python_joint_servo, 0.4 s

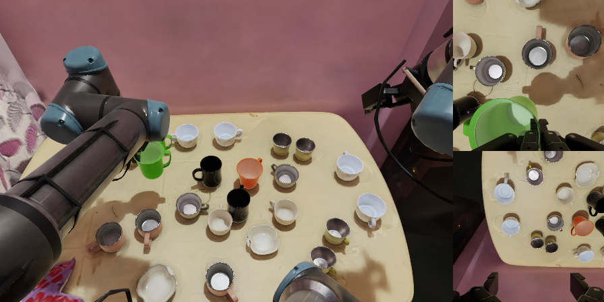R joints 44 -126 110 -94 -70 -42, 375 -313 438, 48 0 -88, 1 100 0, 88. L joints 77 -87 111 -115 -97 -17, 497 236 188, 0 -12 -99, -6 99 -12, 5. Camera -72 38 880, 63 -5 -77, -8 -100 0
right.servo_j([0.772, -2.206, 1.916, -1.648, -1.218, -0.726])
right.gripper.move(0.088)
left.servo_j([1.340, -1.525, 1.931, -2.007, -1.688, -0.291])
left.gripper.move(0.005)

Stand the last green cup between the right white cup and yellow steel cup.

left.servo_j([1.113, -1.333, 1.718, -2.030, -1.665, -0.718])
left.gripper.move(0.000)
